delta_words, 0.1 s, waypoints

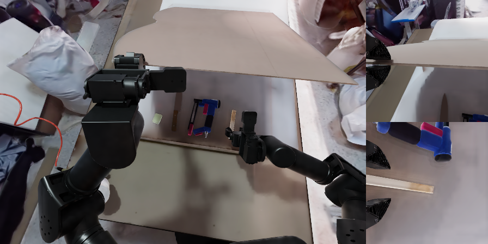R 212 834 292, 0 81 58, 100 3 -5, 48. L -147 425 363, -7 64 76, -6 76 -65, 9. Camera 948, -4 92 38, 100 5 0

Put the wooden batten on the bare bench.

R right 6 down 3 away 31 tipnear 1 cw 8 tipright 2 close 1 L right 0 tipaway 0 close 9
